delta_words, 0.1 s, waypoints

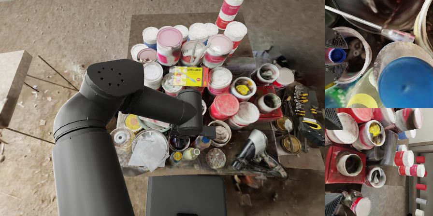R 544 525 160, -16 57 81, 98 -1 20, 108. L 86 762 113, 0 100 -7, -5 -7 -100, 28. Camera 845, 1 94 35, 100 -1 0

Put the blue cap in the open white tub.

L right 2 down 7 near 1 tipaway 0 close 11
